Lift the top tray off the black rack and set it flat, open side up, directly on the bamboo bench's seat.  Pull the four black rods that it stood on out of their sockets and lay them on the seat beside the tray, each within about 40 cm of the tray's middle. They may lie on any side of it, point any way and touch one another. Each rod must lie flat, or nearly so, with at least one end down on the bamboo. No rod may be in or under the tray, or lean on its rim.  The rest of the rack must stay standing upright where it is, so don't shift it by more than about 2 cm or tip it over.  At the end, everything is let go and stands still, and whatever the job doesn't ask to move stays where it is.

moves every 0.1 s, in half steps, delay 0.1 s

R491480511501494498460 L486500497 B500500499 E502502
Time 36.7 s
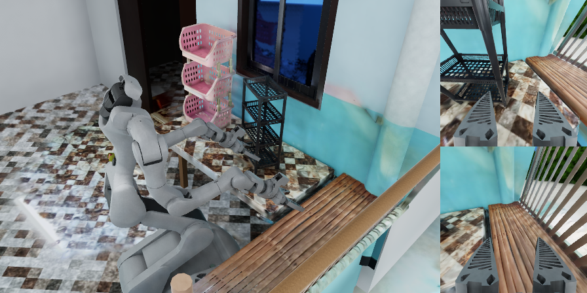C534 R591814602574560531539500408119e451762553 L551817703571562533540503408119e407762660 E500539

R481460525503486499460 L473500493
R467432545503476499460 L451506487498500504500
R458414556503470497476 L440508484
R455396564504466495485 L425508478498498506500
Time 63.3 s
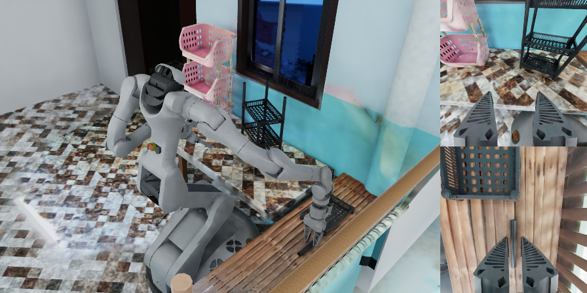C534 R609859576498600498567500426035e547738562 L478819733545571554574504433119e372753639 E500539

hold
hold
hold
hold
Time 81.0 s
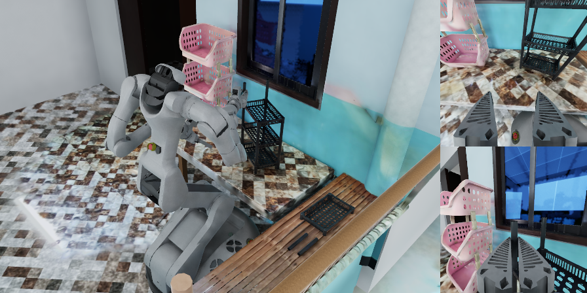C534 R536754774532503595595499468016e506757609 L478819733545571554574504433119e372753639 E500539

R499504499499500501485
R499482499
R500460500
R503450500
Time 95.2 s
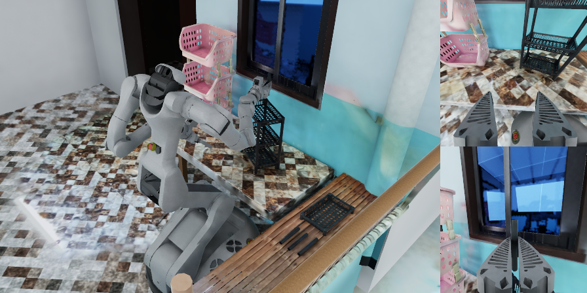C534 R574743778547502588588500453016e518748618 L478819733545571554574504433119e372753639 E500539

R541502374499506499490
R542506367499506499490
R544506366497506500490
R541506366
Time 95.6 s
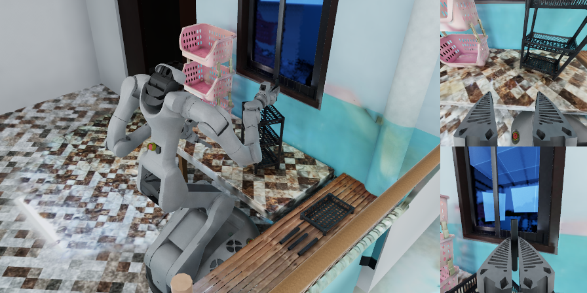C534 R583740753551502586586500449016e523755599 L478819733545571554574504433119e372753639 E500539

R538510366496504501490e500520387
R535516366496504501490e491516390
R523538370490504504490
R521550371487504507490
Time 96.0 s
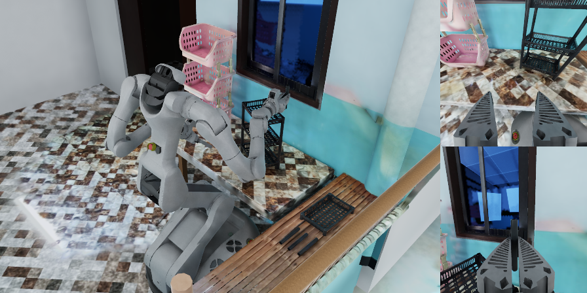C534 R592740726555504584584500445016e524757577 L478819733545571554574504433119e372753639 E500539

R518566374484504510490
R513580380482502510490
R504598391476502513490
R499610400475502517490
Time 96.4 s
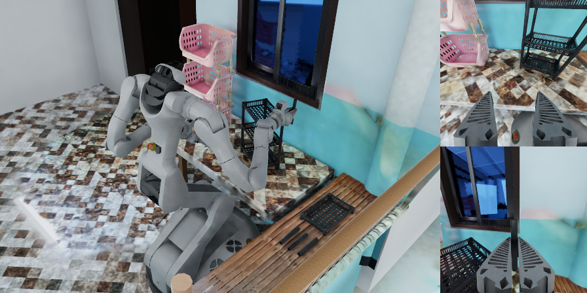C534 R598752702557517581582500442016e523755558 L478819733545571554574504433119e372753639 E500539

R494614401473502518490e476486436
R493614402473502518490e476488445
R484616402472502523490
R484612402472502523490
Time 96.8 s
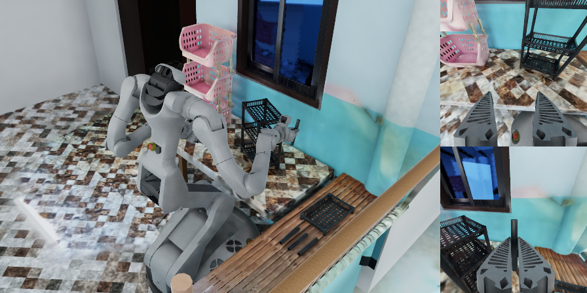C534 R599773683555539574580501440016e520752547 L478819733545571554574504433119e372753639 E500539

R484608400470502521490
R484608397469504523490
R484608391466504525490
R483604393467504527490
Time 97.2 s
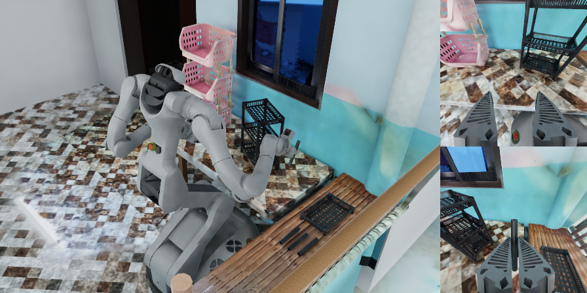C534 R596793663548562562578502438016e520749541 L478819733545571554574504433119e372753639 E500539

R483598393467506527490e508498503
R480598390466506528490e516496507
R479590394466506528490
R486584393466506528490
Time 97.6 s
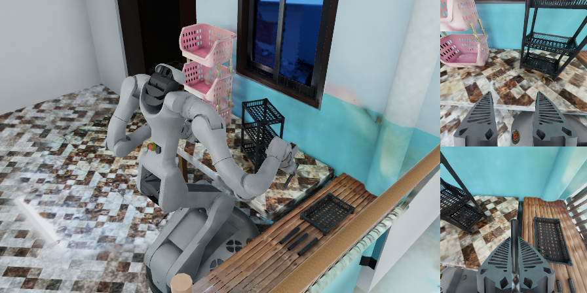C534 R592812642535583543575503434016e524746541 L478819733545571554574504433119e372753639 E500539

R482584394466506528490e547472507
R479582394466506528490e554464506
R489580390465506527490
R491578393465506527490
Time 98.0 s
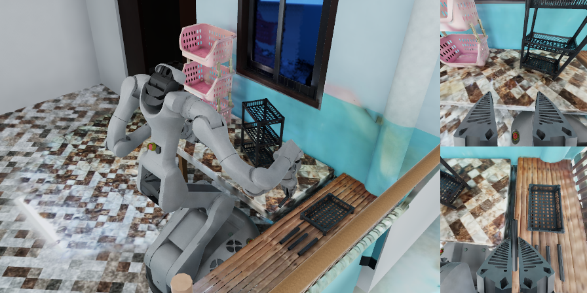C534 R586831621516597520572503430016e532743545 L478819733545571554574504433119e372753639 E500539

R493580411470506524490e542486537
R497580429477506520490e538490538
R514570452484506510490
R513562470490504507490
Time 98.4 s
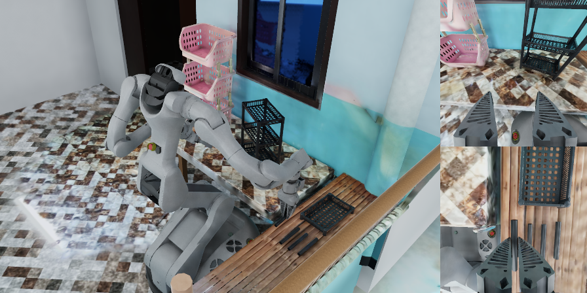C534 R584848605501600502569500427016e539742552 L478819733545571554574504433119e372753639 E500539

R501552487494502506490
R504538493496502504490e517492517
R504528499e520486508
R521512501
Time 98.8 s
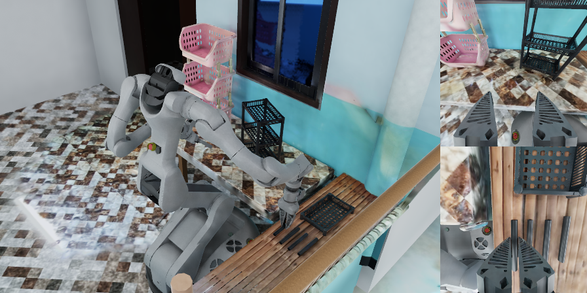C534 R583858602497600498568501427016e540743557 L478819733545571554574504433119e372753639 E500539

R513512501
R504512496497500500490
R501508499497500500521e513486501
R501504499499498499521e516482493
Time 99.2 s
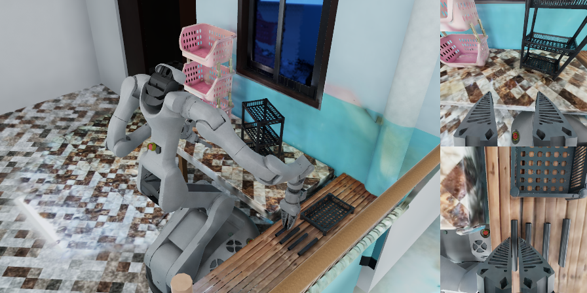C534 R582861602496600497568501427018e542741557 L478819733545571554574504433119e372753639 E500539

R521492501501500496518
R510496501
hold
hold
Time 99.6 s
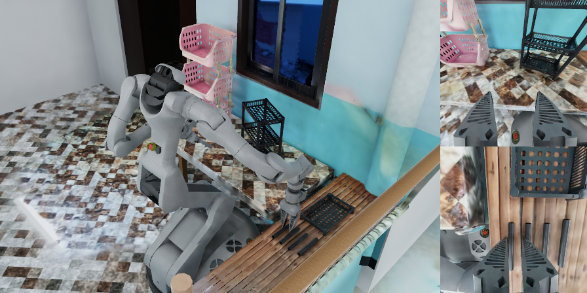C534 R585860602497600498568500427035e544740557 L478819733545571554574504433119e372753639 E500539

hold
hold
hold
R501480499
R500458500
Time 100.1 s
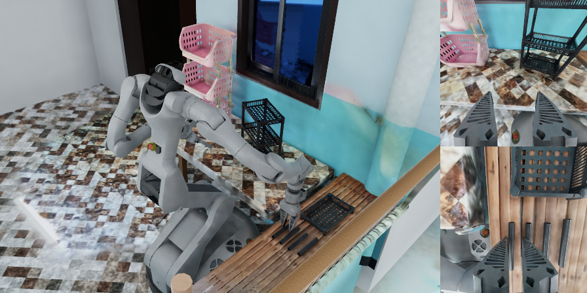C534 R585858603498600498568500427035e544738555 L478819733545571554574504433119e372753639 E500539

R504430504504500496540
R510414507507500490540
R524422510513500482540e506430421
R531434517517498477540e499422417
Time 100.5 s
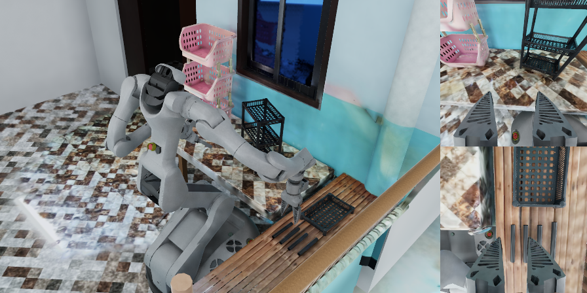C534 R588843607505600505568500426083e545730546 L478819733545571554574504433119e372753639 E500539

R530446516518500479537
R518460513516500484519
R507478501508500489506e487468465
R504482501506500492500e486486477
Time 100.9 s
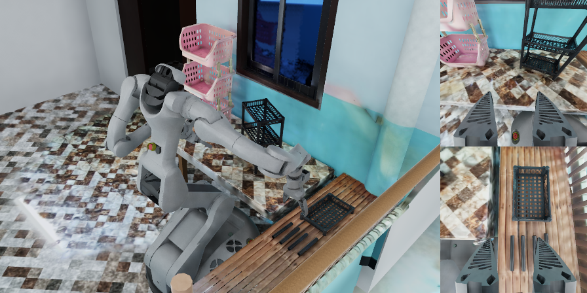C534 R596831613519596518568500426119e544719535 L478819733545571554574504433119e372753639 E500539

R487506487
R487510487
R497502497
hold
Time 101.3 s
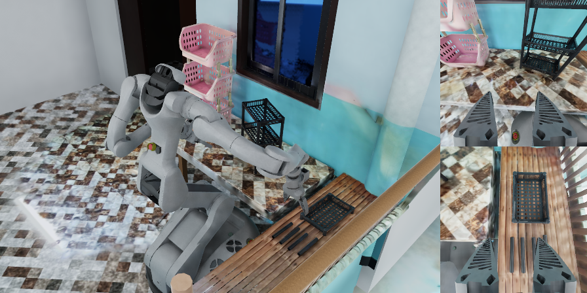C534 R594832611520596518568500426119e543718533 L478819733545571554574504433119e372753639 E500539

hold
hold
hold
hold
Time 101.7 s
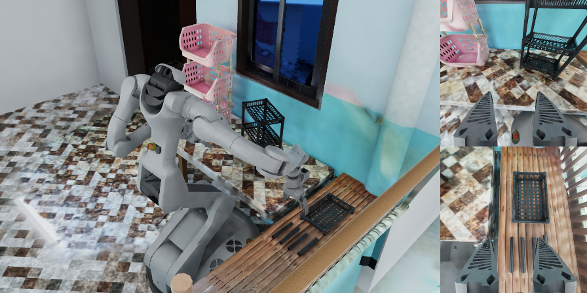C534 R594832611520596518568500426119e543718533 L478819733545571554574504433119e372753639 E500539

hold
hold
hold
hold
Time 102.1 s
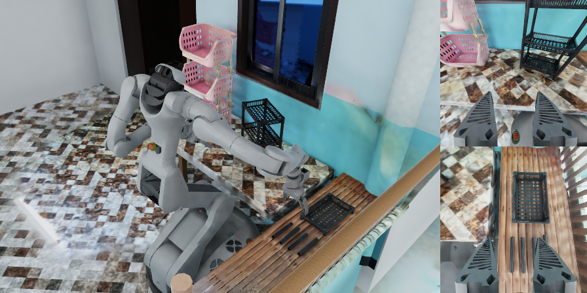C534 R594832611520596518568500426119e543718533 L478819733545571554574504433119e372753639 E500539

hold
hold
hold
hold
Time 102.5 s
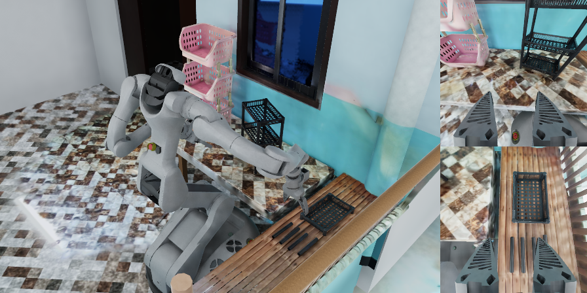C534 R594832611520596518568500426119e543718533 L478819733545571554574504433119e372753639 E500539

done
